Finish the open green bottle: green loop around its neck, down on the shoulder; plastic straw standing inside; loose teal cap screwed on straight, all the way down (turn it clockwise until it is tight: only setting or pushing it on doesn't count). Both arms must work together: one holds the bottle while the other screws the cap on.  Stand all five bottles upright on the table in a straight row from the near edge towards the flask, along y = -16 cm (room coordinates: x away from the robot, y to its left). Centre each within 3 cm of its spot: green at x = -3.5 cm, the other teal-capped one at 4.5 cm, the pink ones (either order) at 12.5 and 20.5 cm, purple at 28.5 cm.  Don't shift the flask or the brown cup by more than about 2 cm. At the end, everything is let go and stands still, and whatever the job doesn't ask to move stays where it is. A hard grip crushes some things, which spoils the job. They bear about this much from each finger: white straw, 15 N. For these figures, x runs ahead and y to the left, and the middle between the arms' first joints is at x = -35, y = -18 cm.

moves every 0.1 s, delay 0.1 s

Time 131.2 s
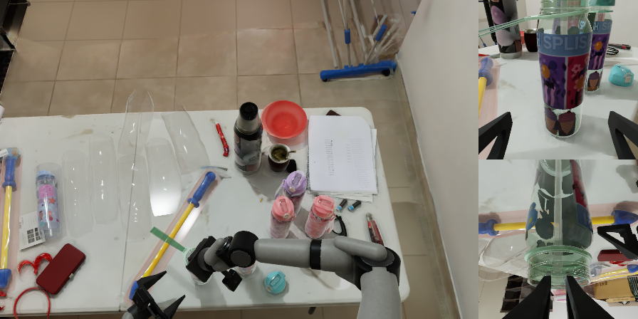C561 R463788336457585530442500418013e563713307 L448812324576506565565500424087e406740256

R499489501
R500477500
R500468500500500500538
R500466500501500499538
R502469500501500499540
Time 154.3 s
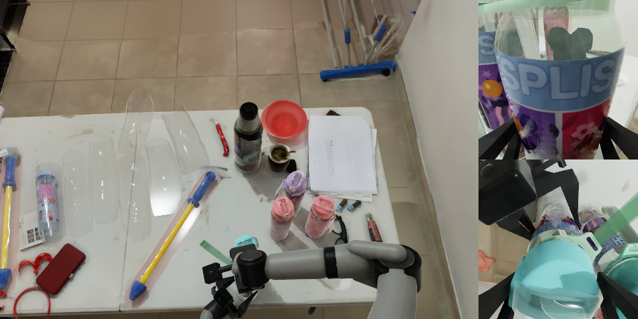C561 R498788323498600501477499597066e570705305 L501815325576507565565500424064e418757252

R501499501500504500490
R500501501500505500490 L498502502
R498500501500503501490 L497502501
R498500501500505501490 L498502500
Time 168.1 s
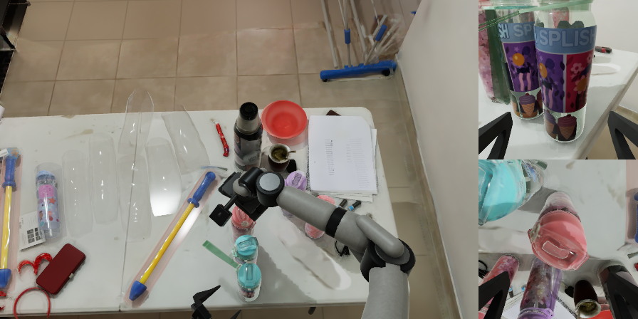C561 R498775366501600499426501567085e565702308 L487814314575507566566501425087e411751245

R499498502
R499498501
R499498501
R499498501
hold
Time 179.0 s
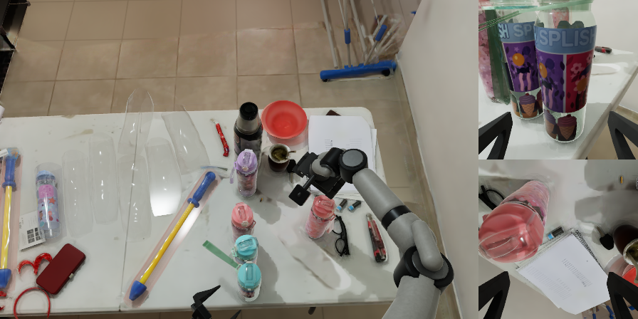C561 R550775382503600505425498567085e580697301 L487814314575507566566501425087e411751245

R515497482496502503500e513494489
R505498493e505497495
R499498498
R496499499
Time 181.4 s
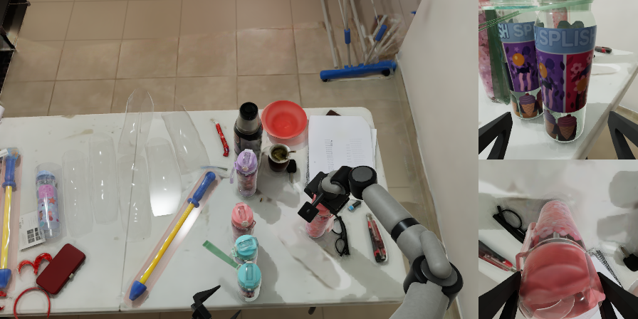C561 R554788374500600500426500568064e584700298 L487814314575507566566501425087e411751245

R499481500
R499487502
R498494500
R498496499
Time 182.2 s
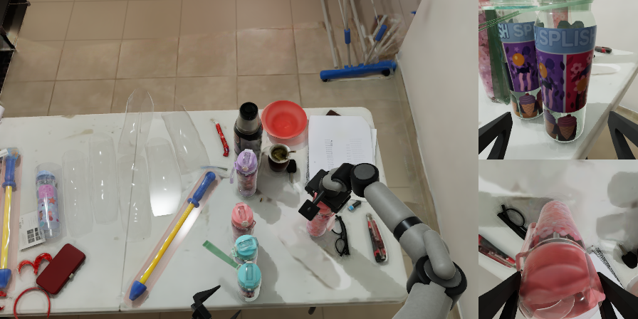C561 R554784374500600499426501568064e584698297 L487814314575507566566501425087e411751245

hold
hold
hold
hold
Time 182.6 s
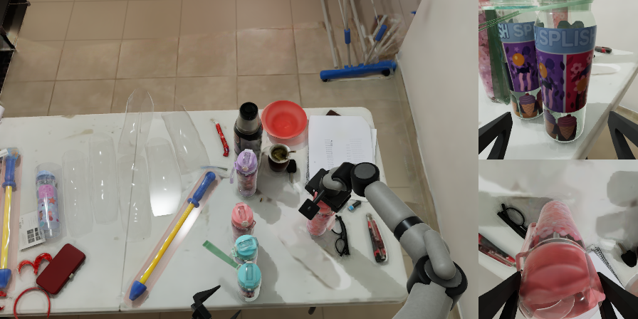C561 R554783374500600499426500568064e584698298 L487814314575507566566501425087e411751245

R486501502501501500490
R473501505
R464501507
R459501507
R462502508
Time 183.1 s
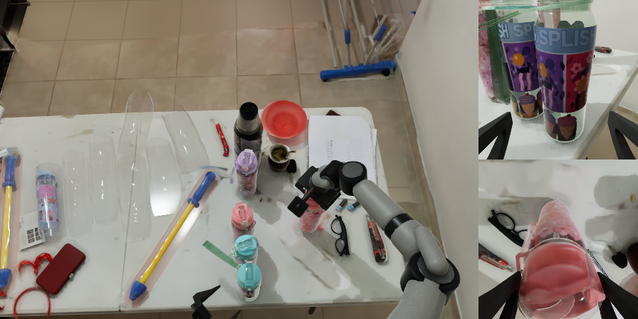C561 R543783376500600500427500568064e580699300 L487814314575507566566501425087e411751245

R466501509
R469502509
R468503508
R467503509
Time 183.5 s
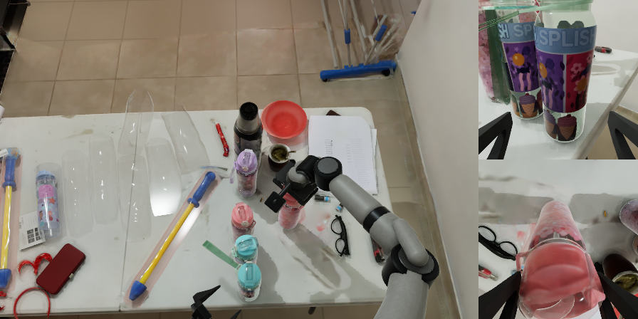C561 R531782379499600500427499568064e574701305 L487814314575507566566501425087e411751245

R467504509
R468505508
R468505507
R467504508
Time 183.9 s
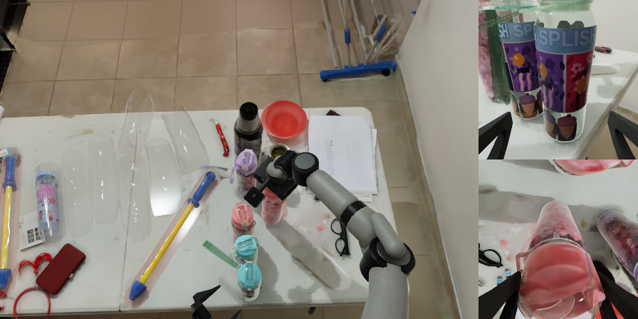C561 R517782383499600500427499568064e564704309 L487814314575507566566501425087e411751245

R467504508
R470505507
R473506505
R480508503
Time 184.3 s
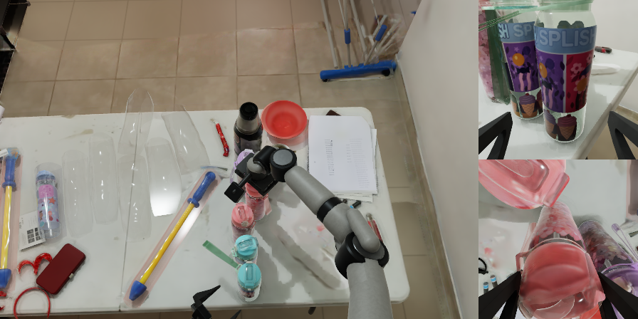C561 R504782386499600501427499568064e552706312 L487814314575507566566501425087e411751245

R485510502
R489511502
R491511501
R494510500
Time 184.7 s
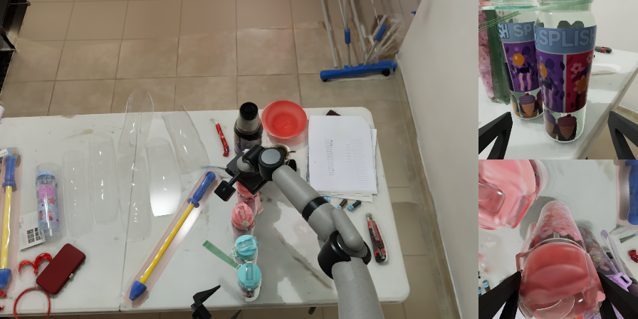C561 R499784388499600501427499569064e546708313 L487814314575507566566501425087e411751245

R497509499
R500508499
R502509500
R502509500
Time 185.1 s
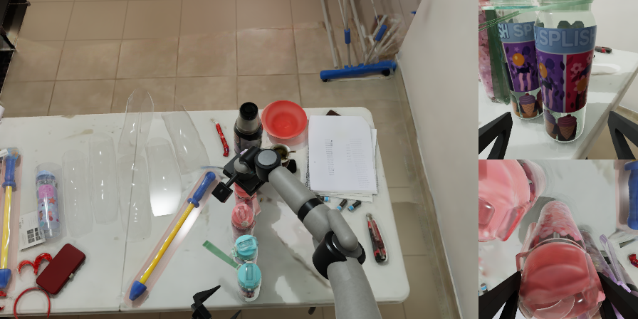C561 R498786387499600500427500568064e544709313 L487814314575507566566501425087e411751245

R501509500
R499507501500500500514
R499505501500500500514
R500504500501500500511
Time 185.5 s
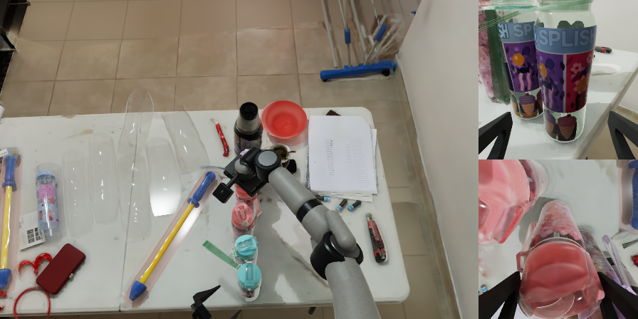C561 R498787388499600500428500569075e543709313 L487814314575507566566501425087e411751245

R500504499
R500504500
R500503501
R500503500
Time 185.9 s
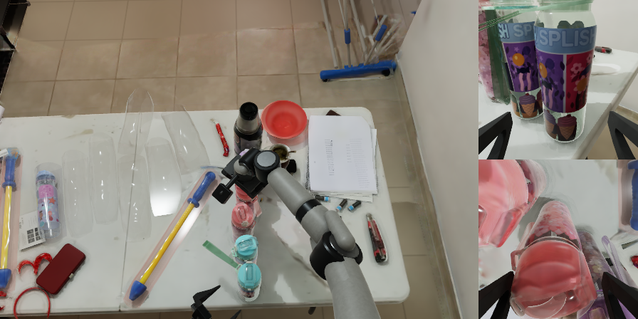C561 R498788388500600500427500568076e543709313 L487814314575507566566501425087e411751245

R499486499
R501470500
R508454500500500499512
R514448501501500499512e518468497
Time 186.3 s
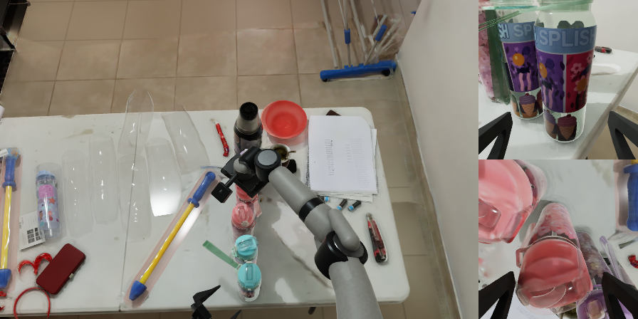C561 R497782387498600500427499569078e546707313 L487814314575507566566501425087e411751245

R528467498500500498507e524474495
R538484498
R539495495
R527499495
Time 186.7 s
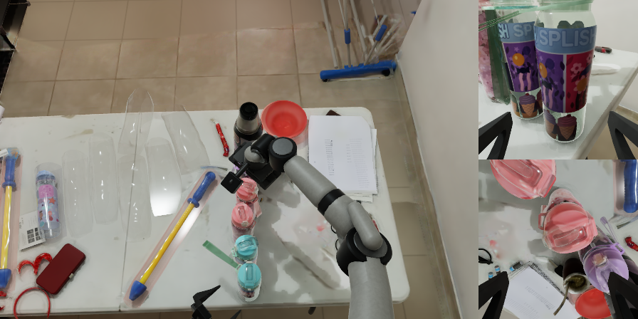C561 R507769386499600501427499569087e554698311 L487814314575507566566501425087e411751245

R518497496
R515495496
R513495496
R515497498
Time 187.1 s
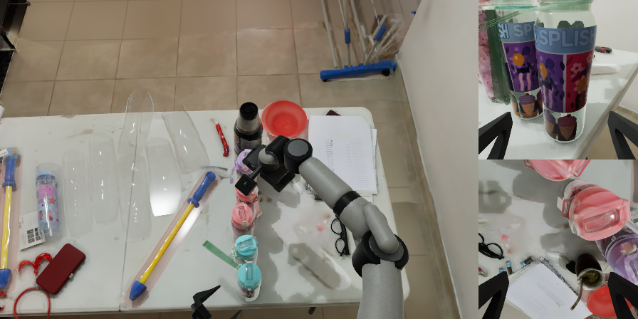C561 R514769385500600500428500569087e561697309 L487814314575507566566501425087e411751245

R513497498e505491496
R508497498e503491497
R506496500
R506497501
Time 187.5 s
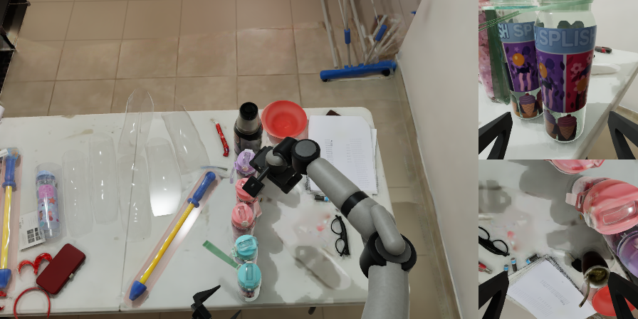C561 R518769384500600499427501568087e563695308 L487814314575507566566501425087e411751245

R507498499
R506498499
R506497500
R502498499
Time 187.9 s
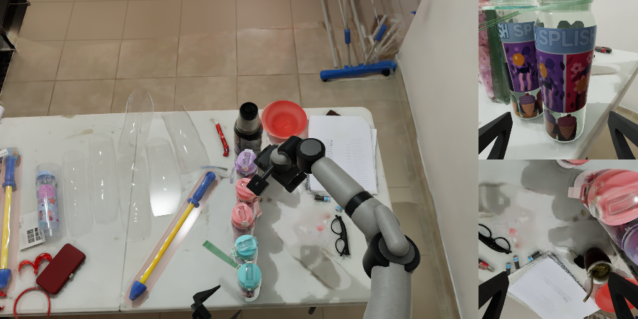C561 R522768384500600500428501569087e565694308 L487814314575507566566501425087e411751245

R500498498
R499499498
R499499499
hold
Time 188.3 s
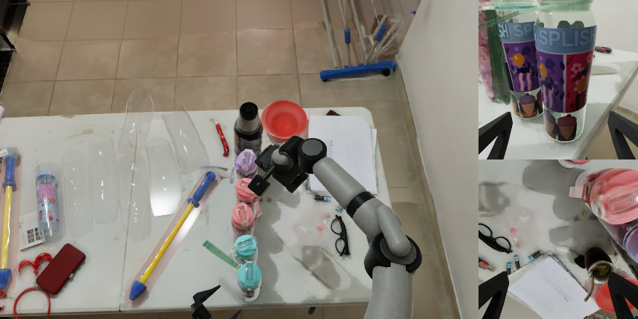C561 R522768384500600500428501569087e565694308 L487814314575507566566501425087e411751245

hold
hold
hold
hold
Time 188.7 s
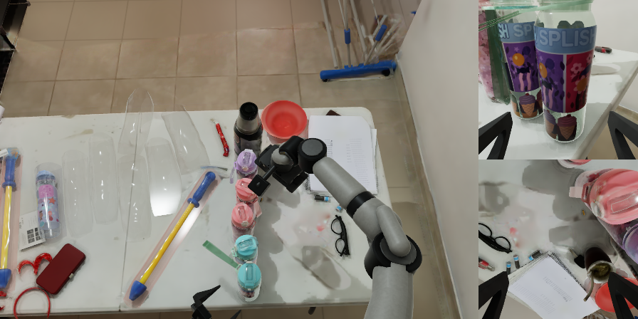C561 R522768384500600500428500569087e565694307 L487814314575507566566501425087e411751245

hold
hold
hold
hold
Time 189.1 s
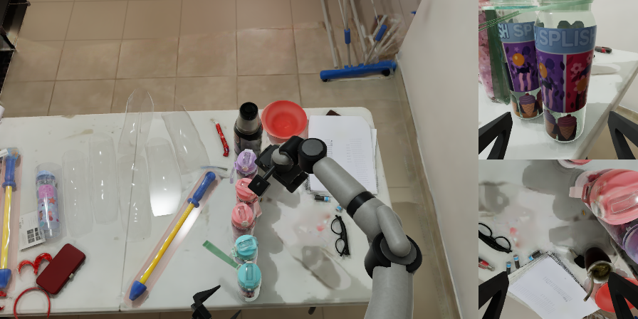C561 R522768384500600500427500569087e565694307 L487814314575507566566501425087e411751245

hold
hold
hold
hold
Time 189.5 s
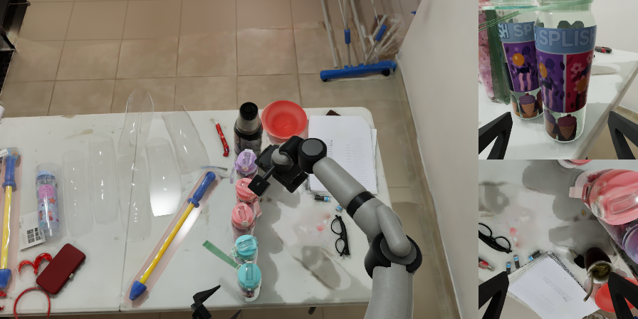C561 R522768384500600500427500569087e565694307 L487814314575507566566501425087e411751245

done
